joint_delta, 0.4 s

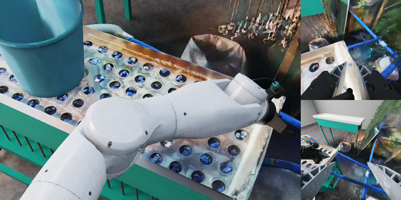R joints -62 -27 71 -104 73 53 -8, 554 -292 240, 78 22 -59, 29 -96 2, 82. L joints 11 -89 17 -42 -104 30 10, 645 -77 49, 55 -34 -76, -52 -85 1, 19. Camera 3 2 865, 57 23 -79, 36 -93 -2

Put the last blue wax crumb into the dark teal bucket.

L509488505526506494485481
